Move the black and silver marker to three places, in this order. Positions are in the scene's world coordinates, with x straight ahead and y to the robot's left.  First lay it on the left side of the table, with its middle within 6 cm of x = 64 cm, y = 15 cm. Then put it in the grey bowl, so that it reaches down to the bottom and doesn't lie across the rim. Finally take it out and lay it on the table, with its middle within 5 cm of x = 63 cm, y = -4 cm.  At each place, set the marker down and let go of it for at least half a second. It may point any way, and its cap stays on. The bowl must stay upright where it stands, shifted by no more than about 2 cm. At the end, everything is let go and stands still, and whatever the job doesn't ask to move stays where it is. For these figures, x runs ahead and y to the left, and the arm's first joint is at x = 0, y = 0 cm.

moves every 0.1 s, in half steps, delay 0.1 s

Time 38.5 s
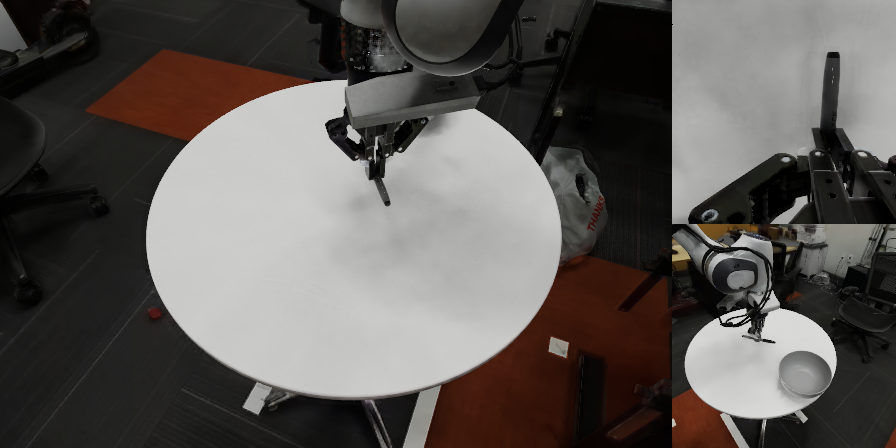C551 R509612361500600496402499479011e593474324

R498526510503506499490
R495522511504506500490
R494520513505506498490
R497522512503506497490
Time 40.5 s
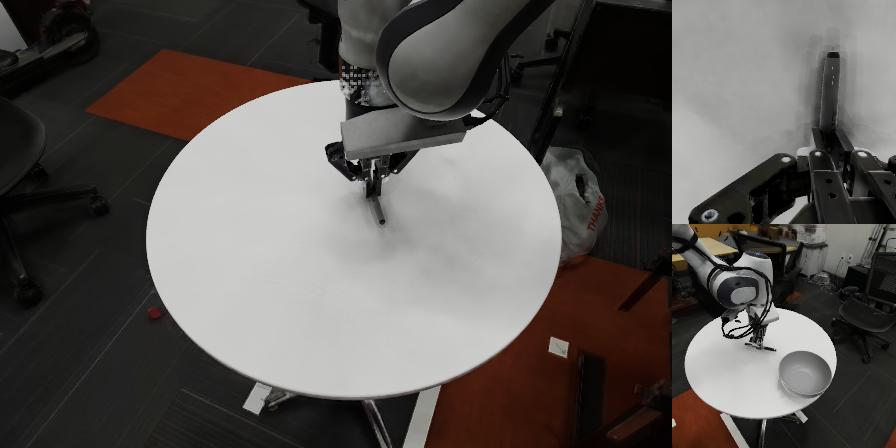C551 R508622362500600498402500482011e589480325

R504498500
hold
hold
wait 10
R501498498499500502535
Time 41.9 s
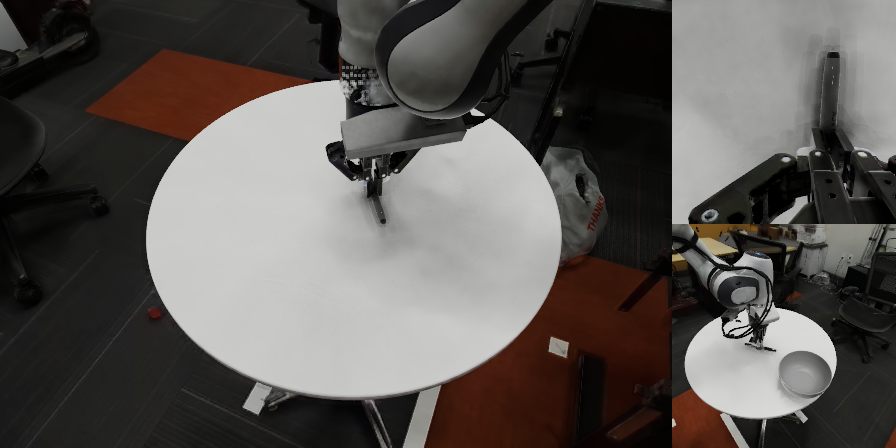C551 R508622363501600498402501482011e589480325

R501498498499500502535
R501498498499500502534
R501498498499500502525
R501498498499500502515
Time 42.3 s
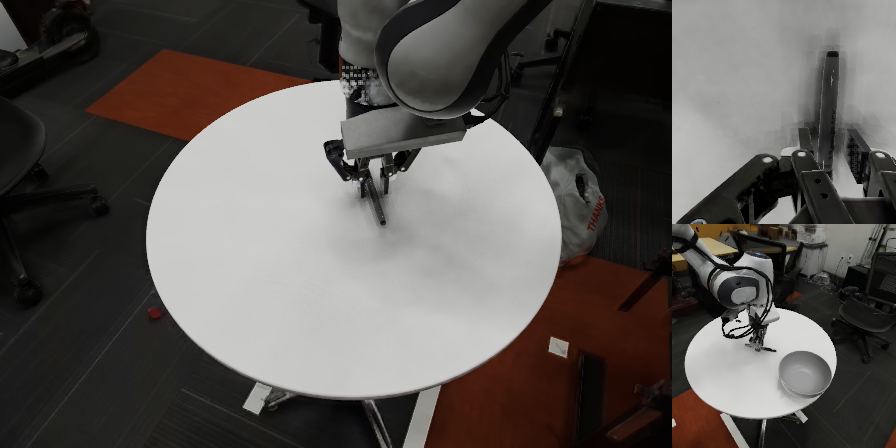C551 R508622363501600498402501482035e589480325

R502498496499500502506
R500498496
R499498497
hold
